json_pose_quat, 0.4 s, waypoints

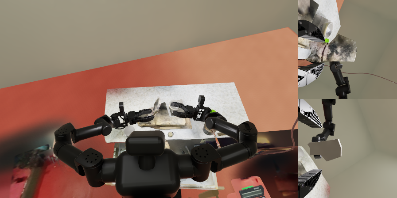R 408 -159 211, 15 97 21, 86 -2 -51, 104. L 387 -31 175, 10 -99 7, -90 -6 43, 56. Camera -156 -21 1214, 54 0 -84, -4 -100 -3
{"right": {"position": [0.408, -0.159, 0.211], "rotation": [0.650, -0.568, -0.264, -0.430], "gripper": 0.104}, "left": {"position": [0.387, -0.031, 0.175], "rotation": [0.597, 0.594, -0.334, 0.422], "gripper": 0.056}}

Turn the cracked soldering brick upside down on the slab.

{"right": {"position": [0.414, -0.102, 0.227], "rotation": [0.652, -0.564, -0.267, -0.430], "gripper": 0.105}, "left": {"position": [0.382, -0.028, 0.192], "rotation": [0.660, 0.546, -0.249, 0.453], "gripper": 0.040}}
